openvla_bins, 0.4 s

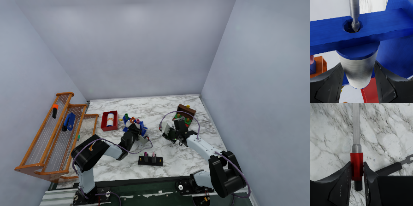R 87 243 869, -59 19 79, 38 -79 48, 20. L -161 179 939, 28 -52 81, -6 83 55, 50. Camera 879, -2 -68 -74

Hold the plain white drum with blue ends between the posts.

128 128 128 128 128 128 0 128 127 128 128 128 128 23
